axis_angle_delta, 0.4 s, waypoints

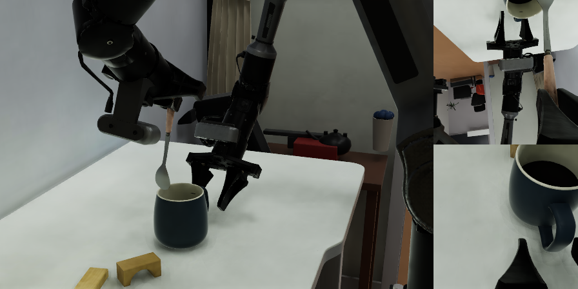R 361 -130 44, 13 70 -70, 98 -20 -2, 50. L 370 2 250, 2 -81 -59, 99 -7 13, 11. Camera 45 715 439, 32 -90 -31, -94 -33 0

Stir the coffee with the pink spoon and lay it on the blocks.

right position: -5.1 -1.2 8.0; rotation: -0.71 -0.40 -0.58 15.8; gripper: 5.0
left position: 0.6 8.9 -0.8; rotation: 0.56 -0.82 -0.11 32.2; gripper: 0.0
